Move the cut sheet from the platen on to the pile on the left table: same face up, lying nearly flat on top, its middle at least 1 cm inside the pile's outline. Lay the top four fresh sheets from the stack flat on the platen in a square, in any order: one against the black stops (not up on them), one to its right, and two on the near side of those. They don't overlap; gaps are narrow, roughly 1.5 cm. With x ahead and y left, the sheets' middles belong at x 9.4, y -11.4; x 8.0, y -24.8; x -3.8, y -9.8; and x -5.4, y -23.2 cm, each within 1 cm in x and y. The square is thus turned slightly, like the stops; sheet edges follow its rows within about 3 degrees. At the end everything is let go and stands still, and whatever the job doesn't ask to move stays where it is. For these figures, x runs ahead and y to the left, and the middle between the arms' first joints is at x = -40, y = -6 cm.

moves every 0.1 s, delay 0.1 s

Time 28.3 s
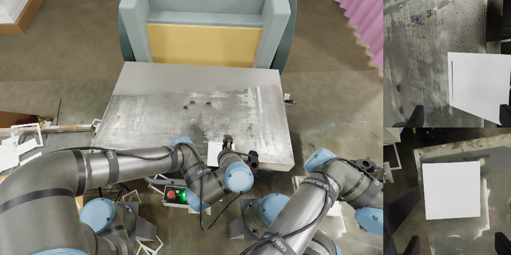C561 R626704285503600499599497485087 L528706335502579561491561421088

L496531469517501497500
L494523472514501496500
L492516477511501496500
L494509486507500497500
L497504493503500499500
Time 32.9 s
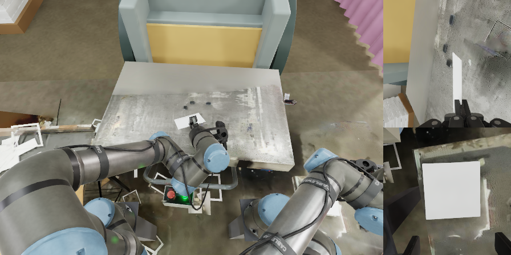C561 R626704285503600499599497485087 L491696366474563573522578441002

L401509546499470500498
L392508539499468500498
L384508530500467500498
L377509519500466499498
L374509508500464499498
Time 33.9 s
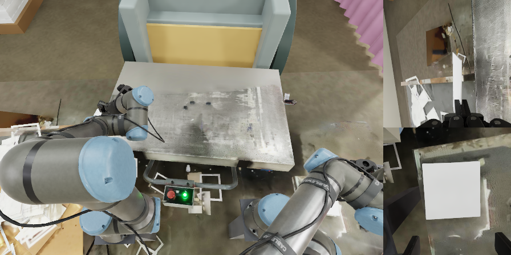C561 R626704285503600499599497485087 L388704380425564513564576490002

L398508436500465500498
L408507430500466500498
L420506425500467500498
L431507423500469500498
L442506423500471500498
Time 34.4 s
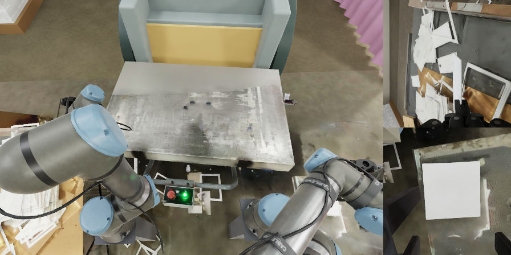C561 R626704285503600499599497485087 L344707351429565472560576524002

L453505426500473501498
L463505430499476500498
L472504437500479500498
L479504445500482500498
L486503456500485500498
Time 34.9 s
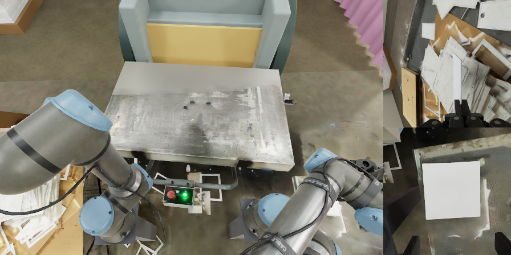C561 R626704285503600499599497485087 L325710320445565447547576545002

L491502467500489500498
L495502480500494500498
L498500491
hold
hold
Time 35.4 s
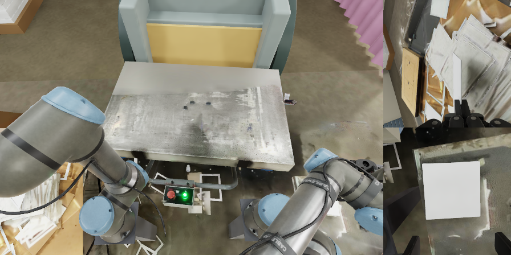C561 R626704285503600499599497485087 L321710309452564441540576550002

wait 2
L500506500
L500511500
L500515500
L500515500
L501513501500500500514
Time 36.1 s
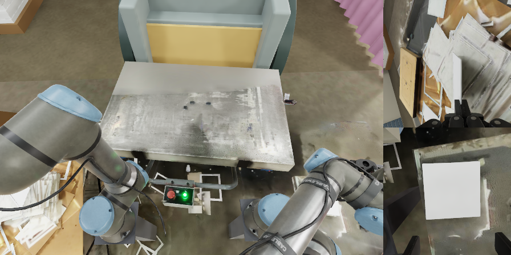C561 R626704285503600499599497485087 L321714309452564441540576550002

L501511502500500500505
L503510504500500500510
L504511505
L504513505499500500510
L504514505500500500506
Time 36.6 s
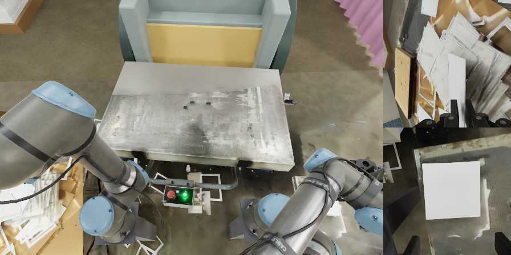C561 R626704285503600499599497485087 L322719310452565441541576550012

L503516505500500500511
L503516504500500500506
L502511503500500500505
L502511502
L502512503
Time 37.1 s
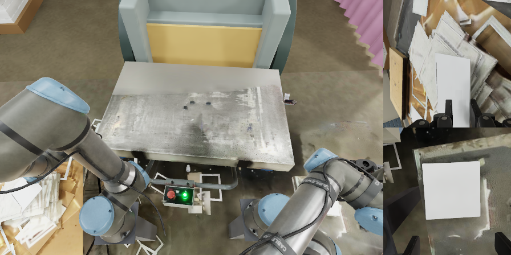C561 R626704285503600499599497485087 L323725311452564440541577550023

L502513503
L504507506
L507502509
L509501512
L509499513
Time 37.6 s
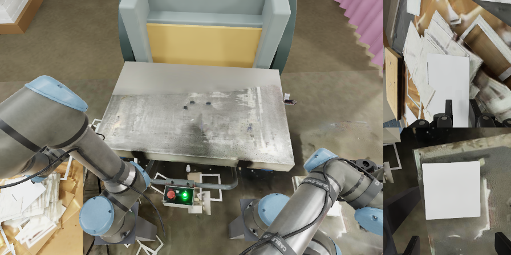C561 R626704285503600499599497485087 L326728313452565441541576550023

L517483524
L525467534
L531454542500500501540
L531456541500500500540
L532455542500500500540
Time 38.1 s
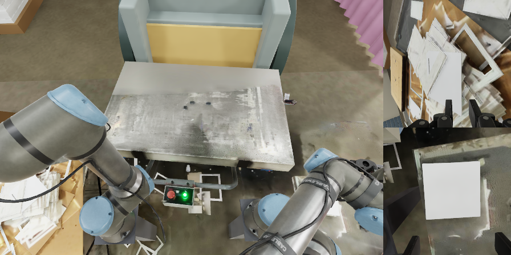C561 R626704285503600499599497485087 L335717326452564440541577550030

L532456542501500500540
L521471527501500501539
L509487512501500501526
L500500500500500500514
hold
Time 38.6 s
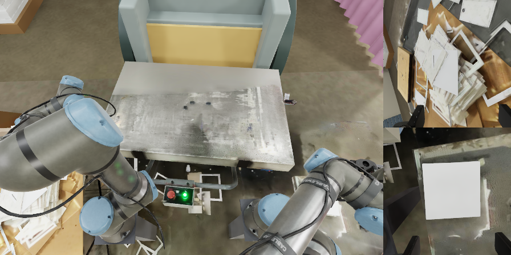C561 R626704285503600499599497485087 L345704338452564440541576550087

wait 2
R502504503
R504516508
R507533515
R507548519499500499500
R505555520
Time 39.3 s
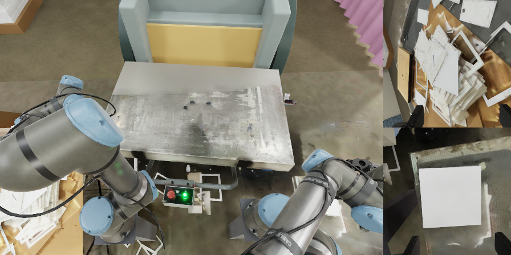C561 R628712288503600500599497484087 L345704338452564440541576550088

R501556517
R497552512500499500500
R495542507
R495527503
R497512501
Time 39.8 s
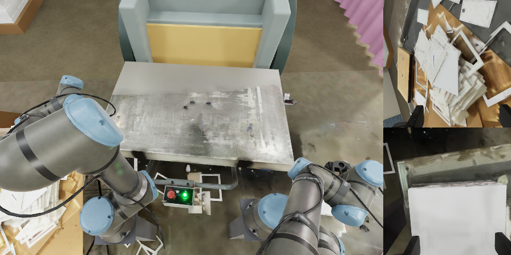C561 R628734294504600499599496485087 L345704338452564440541576550088

R499503500
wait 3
R500501501
R500502501
R500503501
R499503500
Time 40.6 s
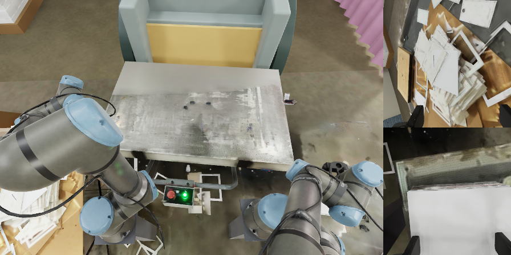C561 R628736295504600499599496485087 L345704338452564440541576550088

R499503500
R500503500
R500503500
R500502500
hold
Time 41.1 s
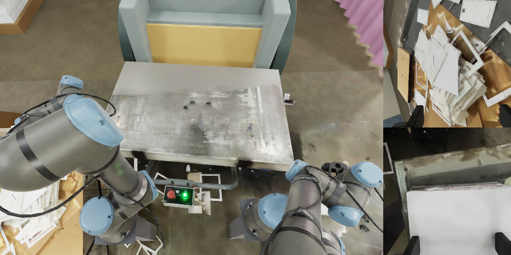C561 R628737295504600499599496485088 L345704338452564440541576550088

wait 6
R499498499
R499495499
R496496500
R493497502
R489500503
R487500502
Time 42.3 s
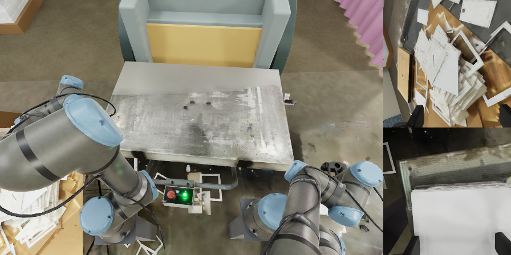C561 R626736295504600499599496485088 L345704338452564440541576550088

R491502501
R495504500
R499504500
R500503500
R502501500
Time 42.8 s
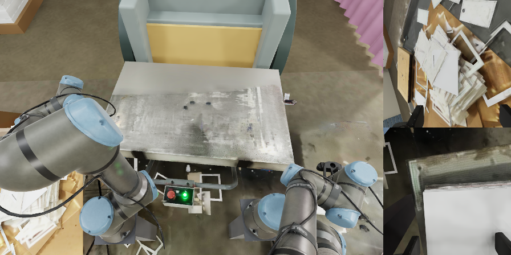C561 R623737295504600499599496485088 L345704338452564440541576550088

R504501499
R505501499
R507500500
R509500500
R511500499
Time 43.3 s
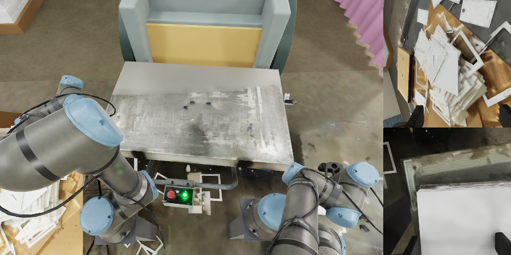C561 R625737295504600499599496485088 L345704338452564440541576550088

R511500499
R511500499
R511499500
R511499499
R508498500
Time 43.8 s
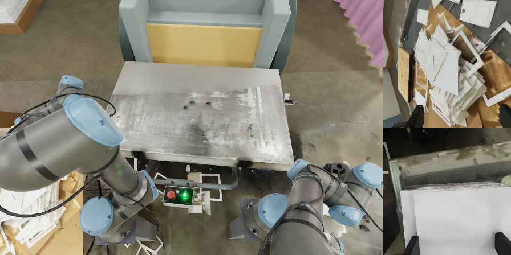C561 R630737294504600499599496485088 L345704338452564440541576550088

R505498500
R507498500
R510499499
R513500498
R513500499
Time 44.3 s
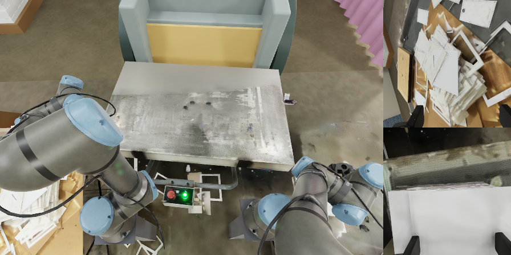C561 R633737294504600499599496485088 L345704338452564440541576550088

R514500498
R514500499
R508492499
R502484500
R496463495500500499460
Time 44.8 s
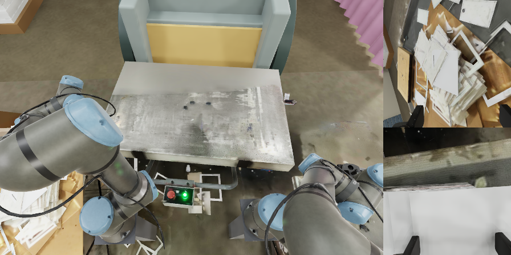C561 R638736293504600499599496485088 L345704338452564440541576550088

R494448490500500499460
R492435486500500499460
R492435484500500500460
R495458490500500500470
R498482496500500500480
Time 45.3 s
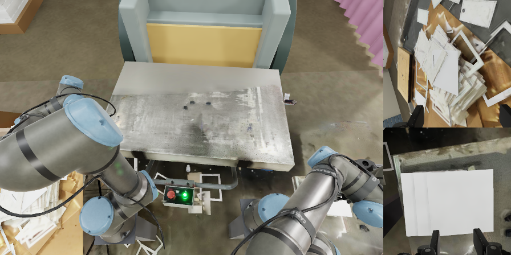C561 R635712288504600499599496485036 L345704338452564440541576550088

R500501500500500500494
hold
hold
hold
hold
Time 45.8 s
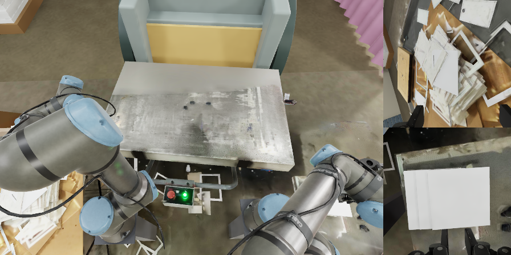C561 R635710287504600499599496485023 L345704338452564440541576550088

R500500501
R501499501499499504500
R502497502497498508500
R505496503496498513500
R508496505495498516500
R512498505496498520500
R515501506497497523500
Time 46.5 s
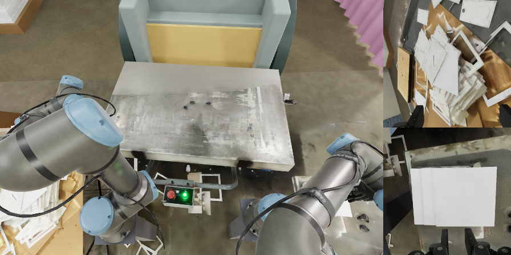C561 R637709289487599494599512488023 L345704338452564440541576550088

R519505507499498525500
R522509507500499526500
R526514506502501527500
R528519504503502527500
R529523503505503526500
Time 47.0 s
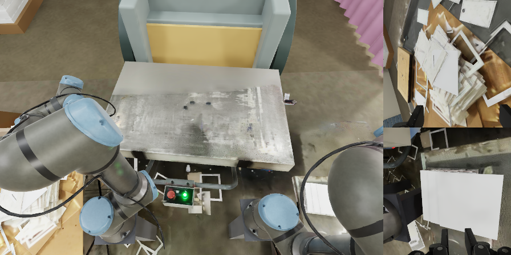C561 R646713291450586493586549490023 L345704338452564440541576550088

R527526501506504524500
R525528499507505522500
R522527497507505519500
R519524497506504515500
R514519497505504511500
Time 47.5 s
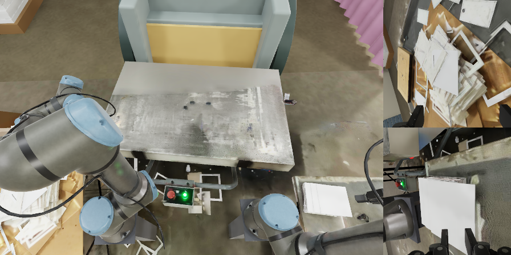C561 R657724291423564505563577491023 L345704338452564440541576550088

R509513498503503507500
R504506499502502503500
hold
hold
hold
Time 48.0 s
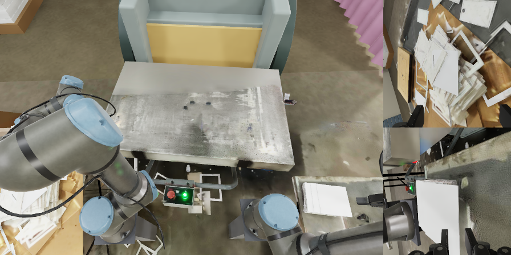C561 R660729290419557510557582493023 L345704338452564440541576550088

hold
R496503501
R492506501
R487509502
R487509502
R486509503
R487509502
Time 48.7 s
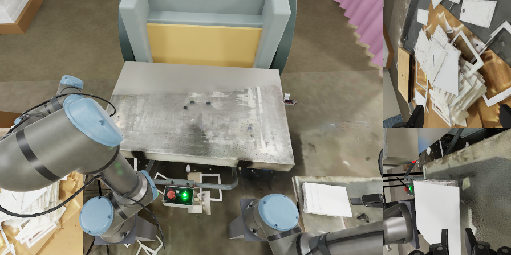C561 R656732291419557510557582493023 L345704338452564440541576550088

R487509502
R487509502
R491497502
R495485501
R500476500500500500477
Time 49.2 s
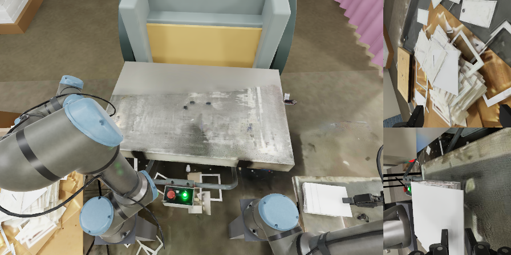C561 R651734291419557510557582493023 L345704338452564440541576550088

R501476501500500500477
R496473501500500500480
R491470502500500500493
R490458514500499500495
R493449525
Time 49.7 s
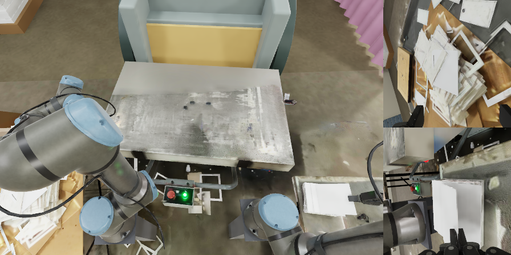C561 R649722292418557510556582493003 L345704338452564440541576550088

R495449542496500492500
R494456549492501485500
R491462555491502479500
R489462554493502480499
R486462554497504481499
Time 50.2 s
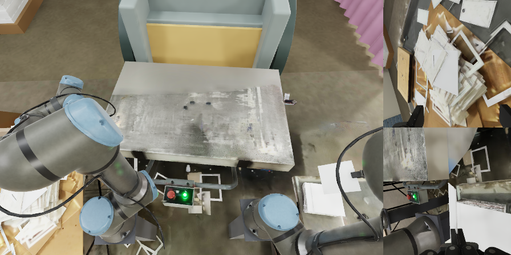C561 R646702311430571506570570486001 L345704338452564440541576550088

R485462553499504483499
R482461553502505487499
R481461552504504490499
R478461552506504494499
R477461551506502496499
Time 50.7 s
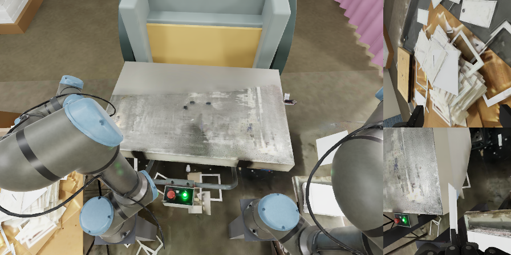C561 R639685335448585510582553481001 L345704338452564440541576550088

R484474533504501499499
R494488515
hold
hold
hold
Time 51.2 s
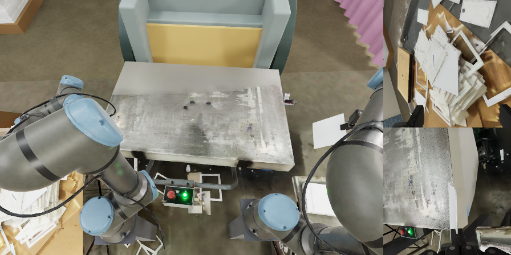C561 R634676346450585515583552482001 L345704338452564440541576550088

hold
R499501503
R495505514
R489511529
R480517545501501500499
R471521557
R460524567502501501499
R447527573502500502499
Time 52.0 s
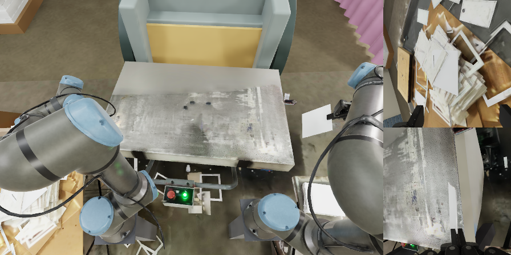C561 R627682363450585517583552482001 L345704338452564440541576550088

R433529574502499503499
R419529572502499505499
R406528566502498506499
R396526556501498508499
R388524544500497509499
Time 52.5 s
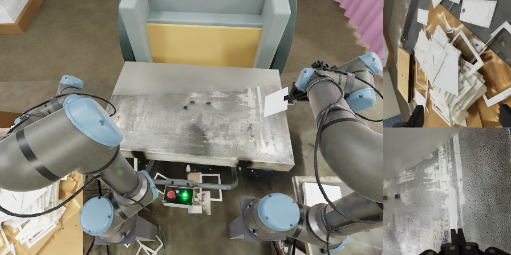C561 R593694396444581519580558485001 L345704338452564440541576550088

R384521530499496510499
R384518516498495510499
R388516503497495510499
R396514492496495510499
R407511484495495509499
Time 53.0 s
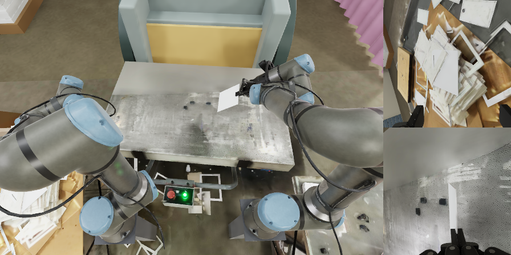C561 R543703407432572514571570489001 L345704338452564440541576550088

R420508480495494508499
R435506479496495506499
R452505481497496505499
R471503487498498503499
R488502494
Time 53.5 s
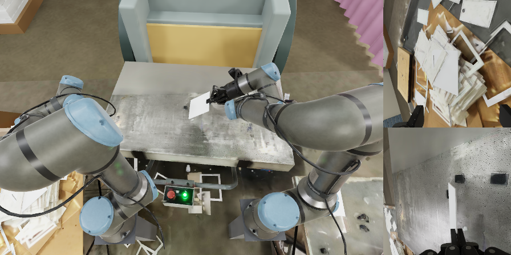C561 R512706399424564504564576490001 L345704338452564440541576550088

R497501498
hold
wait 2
R500506499
R500511499
R500515499
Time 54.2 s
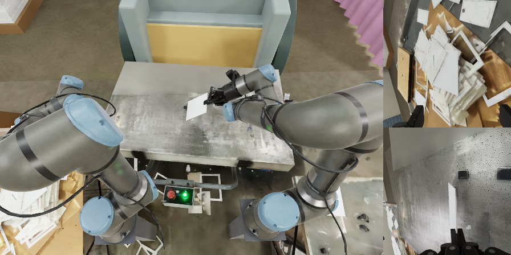C561 R510707398423564504563577490001 L345704338452564440541576550088

R500515499
R501513499500500500514
R502510499500500500506
R504509498500500500510
R506510498
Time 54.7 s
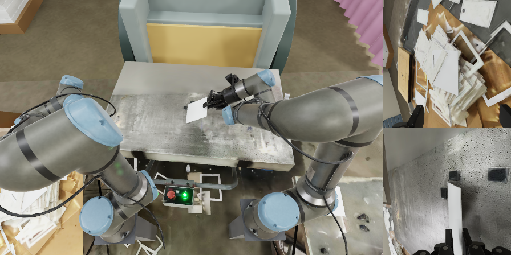C561 R510713398423564504563577490011 L345704338452564440541576550088

R507513498500500500510
R507514499500500500506
R506516499500500500510
R505516499500500500505
R504516499500500500505
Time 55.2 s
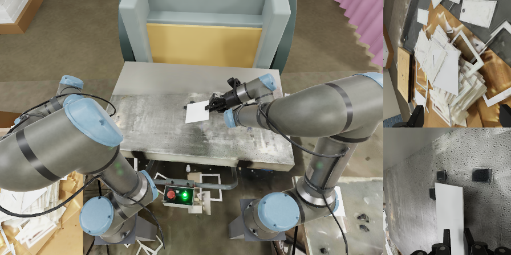C561 R513719397423564504563577490020 L345704338452564440541576550088

R504516499
R503512499
R507507499
R511501499
R515500498
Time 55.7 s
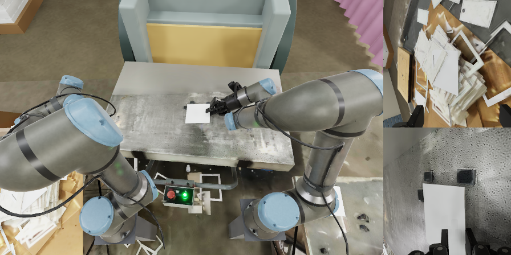C561 R515724397423564504563577490023 L345704338452564440541576550088

R515499498
R528483494
R541467489
R550454485
R549455485
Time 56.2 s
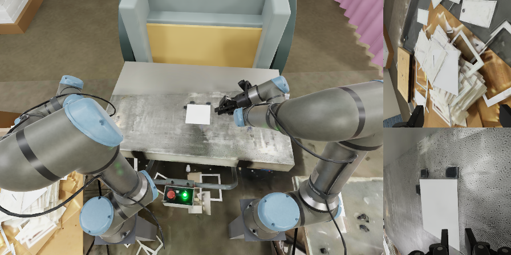C561 R527717394423564503563577489023 L345704338452564440541576550088

R549455486
R549454486
R550454486
R549454486
R532470491
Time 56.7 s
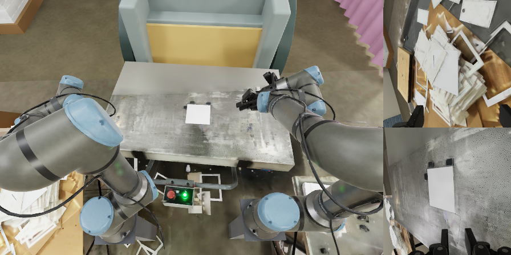C561 R549697387423564503563577489023 L345704338452564440541576550088

R514486496
hold
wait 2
R504502500
R516506501500501498500
R534513502500502497500
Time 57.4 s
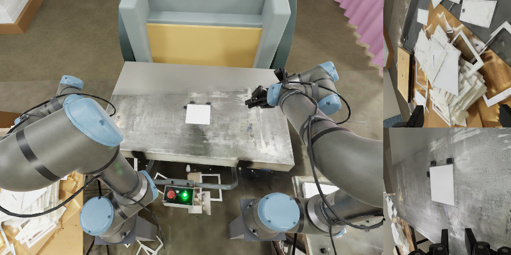C561 R556692385423564504563577490023 L345704338452564440541576550088

R553520501500503495500
R569526496500503495500
R582530489500503494500
R593533479500503494500
R600535466499503495500
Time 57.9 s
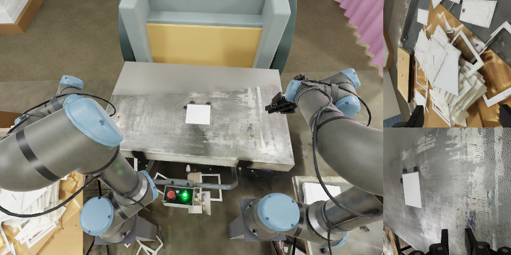C561 R584703383428570507568572487023 L345704338452564440541576550088

R602535452499502496500
R599534439498501498500
R594532426
R585530415499500503500
R574526407500500505500
